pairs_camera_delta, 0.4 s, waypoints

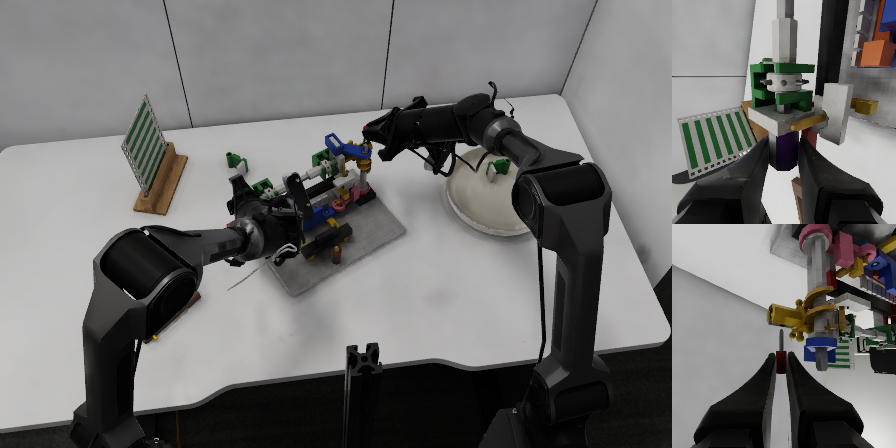R 65 -163 1182, -71 -1 70, -48 73 -48, 9. L -162 -23 1142, -40 -17 90, 35 88 32, 24. Camera 1039, 0 -57 -82

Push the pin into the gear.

R: position x=+0 y=+5 z=+8 rotation rx=-0.2 ry=+0.3 rz=-0.3 grip=-9 | L: position x=+2 y=-1 z=+0 rotation rx=+0.2 ry=+0.4 rz=+0.0 grip=-24
